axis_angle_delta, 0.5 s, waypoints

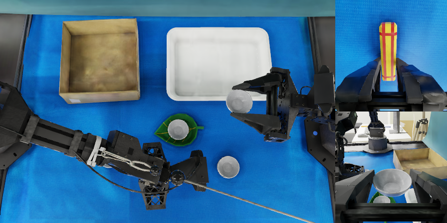R 30 -141 210, 10 99 0, 99 -10 -1, 53. L -116 38 17, -1 0 -100, -100 -9 1, 21. Camera -167 5 798, 28 0 -96, 2 -100 0

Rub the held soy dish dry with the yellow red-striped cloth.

right position: 0.0 0.0 0.0; rotation: -0.48 0.87 -0.08 0.1; gripper: 1.2
left position: -0.3 -0.3 0.3; rotation: -0.74 0.23 -0.63 1.0; gripper: 0.0
